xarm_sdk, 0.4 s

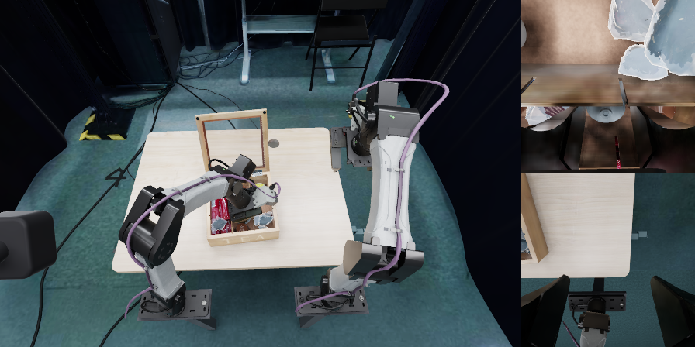R 277 -275 298, 43 -1 -90, -1 -100 1, 86. L 272 31 36, 3 -33 -94, -99 -11 1, 47. Camera -133 -29 884, 56 0 -83, -3 -100 -1
right.set_servo_cartesian([277.2, -275.0, 298.0, 179.6, -25.6, -0.4])
right.set_gripper_position(842)
left.set_servo_cartesian([271.8, 31.0, 35.9, 179.4, -19.5, -83.4])
left.set_gripper_position(455)

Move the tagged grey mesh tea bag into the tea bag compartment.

right.set_servo_cartesian([277.2, -275.0, 298.0, 179.6, -25.5, -0.4])
right.set_gripper_position(849)
left.set_servo_cartesian([268.5, 32.9, 41.1, 178.2, -19.5, -83.5])
left.set_gripper_position(445)
